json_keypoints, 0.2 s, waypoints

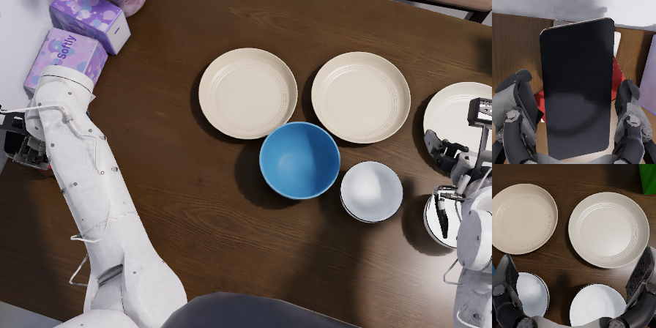R 559 -235 195, 80 13 -58, 14 -99 -2, 120. L 374 490 68, -6 48 -87, 99 12 0, 82. Camera 176 20 1027, 27 8 -96, 30 -96 0
{"right": {"points": [462.6, -250.5, 264.3, 548.8, -165.7, 195.9, 569.2, -304.4, 193.2]}, "left": {"points": [381.2, 432.3, 173.2, 424.4, 496.3, 68.2, 323.3, 483.8, 68.4]}}

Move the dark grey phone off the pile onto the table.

{"left": {"points": [381.0, 432.0, 173.0, 417.2, 495.1, 68.1, 330.7, 484.6, 68.1]}}
